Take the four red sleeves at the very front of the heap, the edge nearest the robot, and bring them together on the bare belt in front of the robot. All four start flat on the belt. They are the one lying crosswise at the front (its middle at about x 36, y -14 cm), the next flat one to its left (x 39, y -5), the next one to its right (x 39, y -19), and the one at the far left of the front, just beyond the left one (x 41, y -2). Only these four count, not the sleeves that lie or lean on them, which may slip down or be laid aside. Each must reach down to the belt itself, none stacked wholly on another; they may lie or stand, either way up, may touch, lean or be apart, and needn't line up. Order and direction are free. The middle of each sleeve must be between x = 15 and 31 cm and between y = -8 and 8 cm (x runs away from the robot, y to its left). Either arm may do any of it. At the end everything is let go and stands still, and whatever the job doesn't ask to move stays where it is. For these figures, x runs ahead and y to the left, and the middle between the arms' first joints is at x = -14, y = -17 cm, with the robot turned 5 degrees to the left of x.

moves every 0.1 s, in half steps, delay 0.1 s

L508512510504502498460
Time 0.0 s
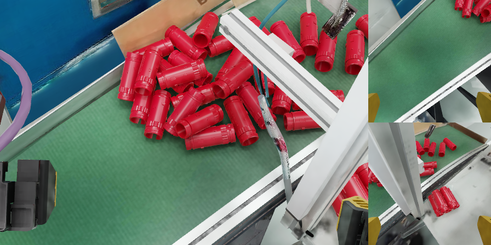C558 R557617298505554584600501493093 L451620305501589546600501496093

L515526520506506500460
L533552545516512498471
L548560565527518498490
L558564584540520497495
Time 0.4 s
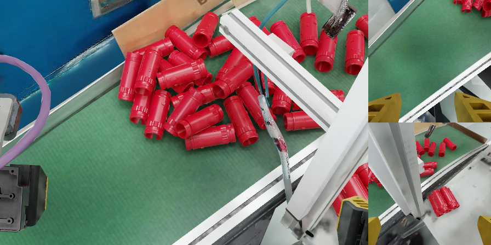C558 R557617298505554584600501493093 L455632308504590544600500491044

L563560602550522495500
L567554611553522493500
L570548619556522490500
L571540622556522490500
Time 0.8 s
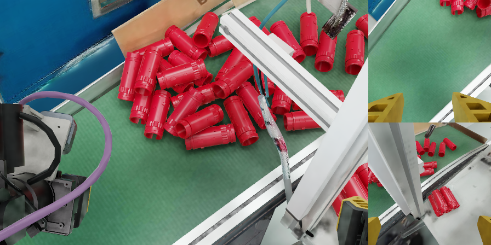C558 R557617298505554584600501493093 L462648316509585552598502481044

L572544624552522490500
L574556623547522489500
L574562619545522488500
L574556613545520488500
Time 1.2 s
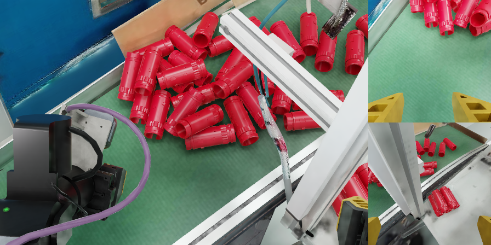C558 R557617298505554584600501493093 L472663330516576563596503472044

L572548609545520488500
L568528598543518489500
L561516587541518490500
L549498567535514490500
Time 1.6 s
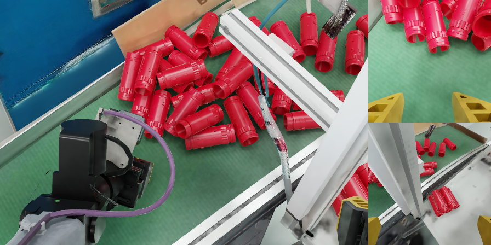C558 R557617298505554584600501493093 L481679344523567570593505465044

L540492551529512492500
L530480536523510493500
L525478524519510494500
L522480517513510495500
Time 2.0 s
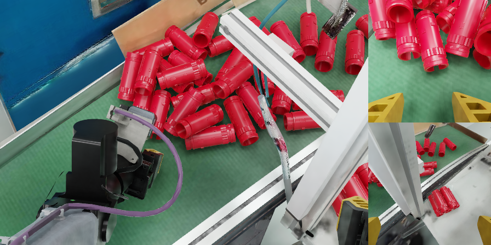C558 R557617298505554584600501493093 L483680349526561575593506463044

L520484513511508495500
L519488510509508496500
L519490510507508497500
L517492506506508498500
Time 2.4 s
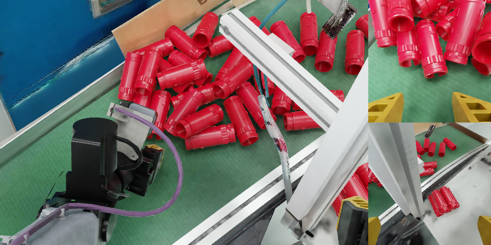C558 R557617298505554584600501493093 L484679350527559576593506463044

L512494504504506498500
L506494504
L502496504
hold
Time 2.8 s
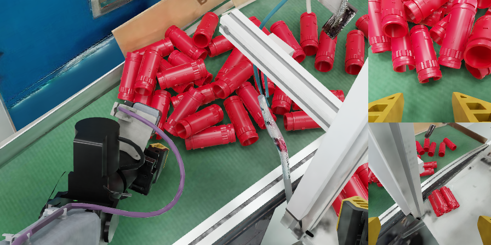C558 R557617298505554584600501493093 L486679350530557577591506460044

hold
hold
L505508511
L511516521
L515522531
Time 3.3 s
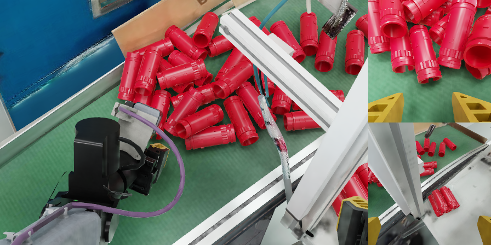C558 R557617298505554584600501493093 L487681351530558576591506459044

L515518537
L511512537
L507506538504496498500
L505504533504494498500
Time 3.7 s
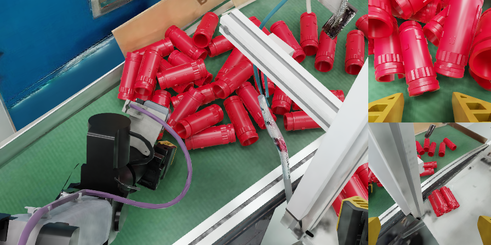C558 R557617298505554584600501493093 L489685356531558575590506458044

L504504531504494498500
L499500520502494499500
L497498514502494499500
L495494509502494499500
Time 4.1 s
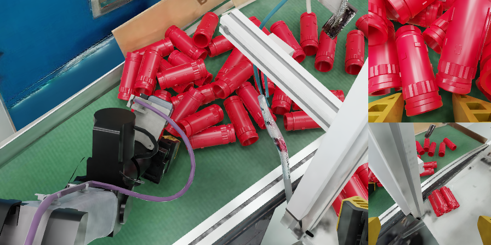C558 R557617298505555584600501493093 L490686358532557575590506457044

L495496509502494499500
L495496509500494500500
L494496507500494500500
L496498506500494500500
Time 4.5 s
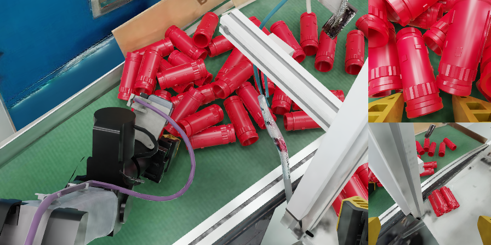C558 R557617298505555584600501493093 L491686359532557576590506457044

L494500502
hold
L498500501500496500474
L498500501500498500474
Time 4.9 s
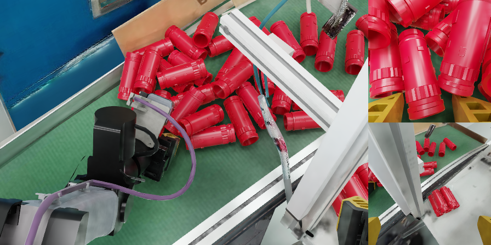C558 R557617298505555584600501493093 L490686359530557577591507460034

L500500500500500500484
L502500499500500500485
L502500499500500500485
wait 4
L495486483
L489470463
L483456436
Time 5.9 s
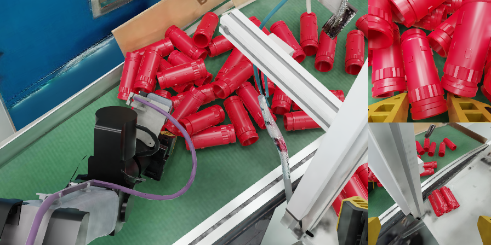C558 R557617298505555584600501493093 L490686359529557577591507460034

L476442415
L468440390499506492490
L462452373496512484490
L458490353489520479490
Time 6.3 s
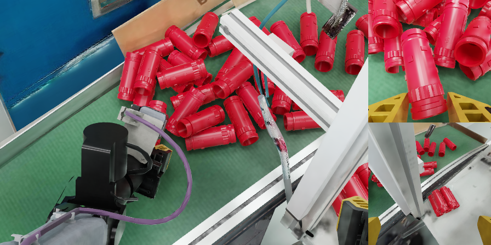C558 R557617298505555584600501493093 L487678347531555577591506459034

L457518345486524476490
L466534348485530474490
L475534353488534475490
L489538382495532478490
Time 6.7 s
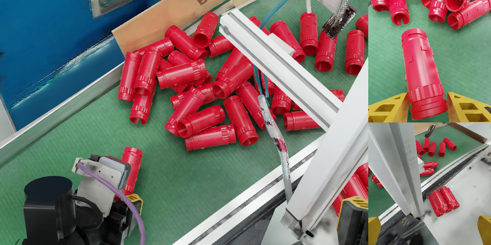C558 R557617298505555584600501493093 L476682323542557571589490455034

L500548399498530484490
L512546428502526488490
L514538454506520493490
L511516474509516496490
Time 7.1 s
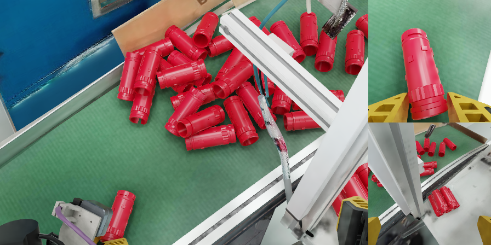C558 R557617298505555584600501493093 L474689312550557565585482451034

L510500481509512496490
L511500480506512498490
L511500478505510496490
L508502477503510497490
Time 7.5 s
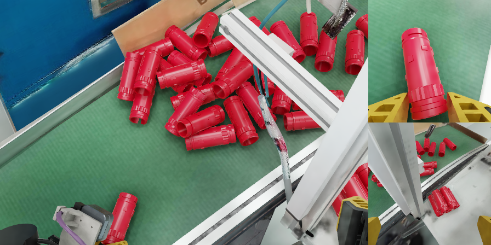C558 R557617298505555584600501493093 L474690312552555566584484448034

L507504475501508497490
L507504480501506497490
L506500489
L503498497
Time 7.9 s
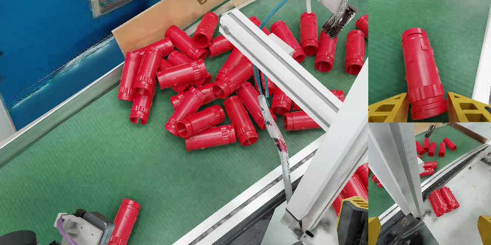C558 R557617298505555584600501493093 L475691310554554564582483445034

L498496501
hold
hold
hold
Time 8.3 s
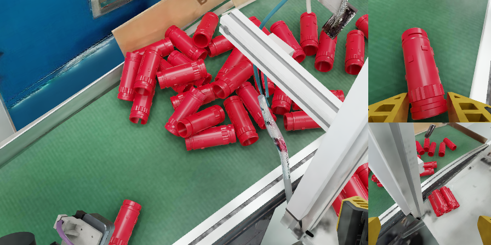C558 R557617298505555584600501493093 L475691309555553564581483444033

hold
L500500500498500501514
L500500500498500501513
L500500500498500501510
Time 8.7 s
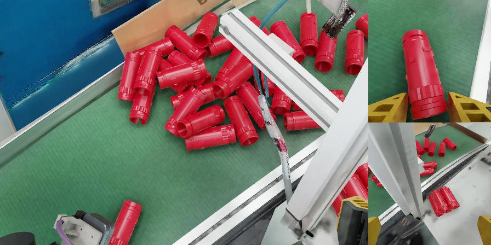C558 R557617298505555584600501493093 L475691309555553564581483444041

hold
hold
hold
L497480497
L494460496
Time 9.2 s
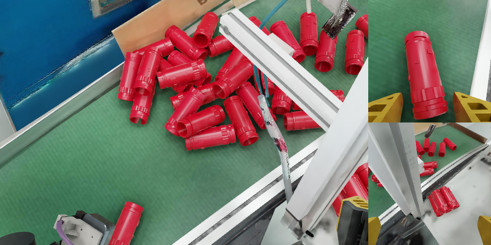C558 R557617298505555584600501493093 L476690309555554564581483444046

L495438526498494505500
L498430555494488511500
L506450595485480517500
L511474618478474520500
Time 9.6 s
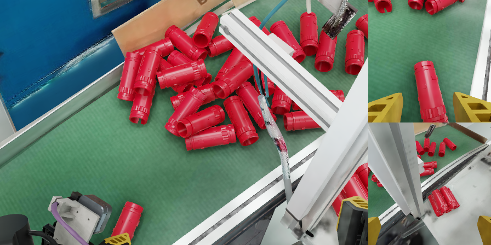C558 R557617298505555584600501493093 L476676317552552568582491444046

L507502635474466521500
L501522640472462522500
L496534633474462521500
L495534631479464522500
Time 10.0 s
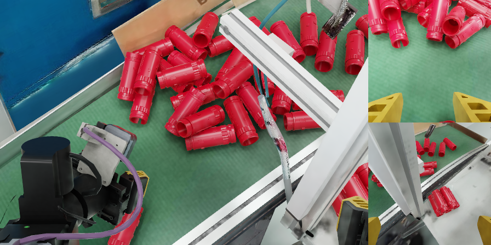C558 R557617298505555584600501493093 L481673341540561568588496452046

L494536613482468518500
L495536595483472518500
L494536565484476513500
L494534548487480510500
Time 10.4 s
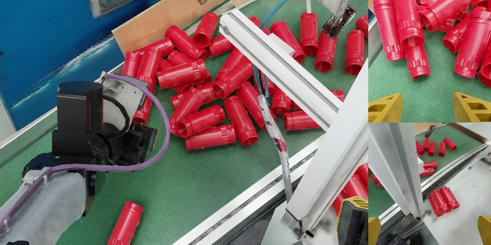C558 R557617298505555584600501493093 L482674358528567569592502460046

L493532525488484507500
L494532513491486504500
L496528506493488503500
L497526508494490502500
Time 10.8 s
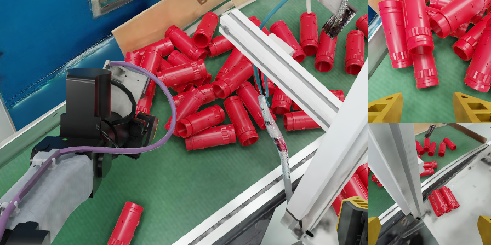C558 R557617298505555584600501493093 L481675360525569568593503463046

L499526507494492502500
L499526507494492502500
L499520507494492502500
L499510507
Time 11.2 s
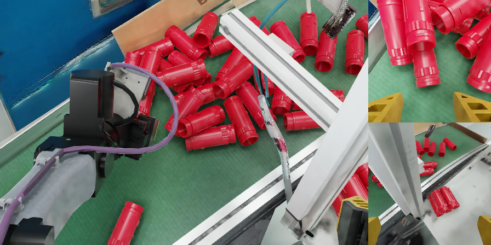C558 R557617298505555584600501493093 L481678360522571567594503466046

L498500505
L499496503
hold
hold
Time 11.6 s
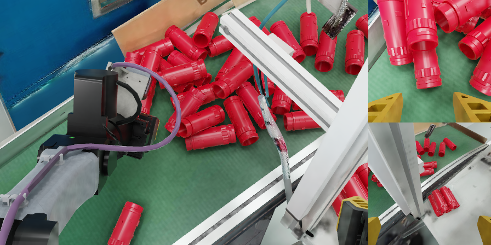C558 R557617298505555584600501493093 L481678361521571567594503467046

hold
L505510511
L507522523
L510532530
L510534530
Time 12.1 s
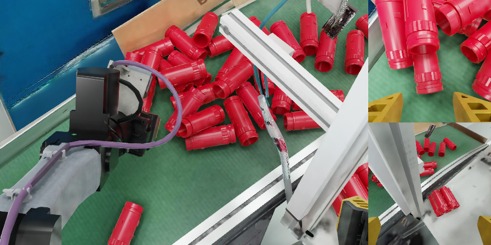C558 R557617298505555584600501493093 L481682363521572566594503467046

L508524531
L509512533507500497500
L507500527510500498500
L504494520510500498500
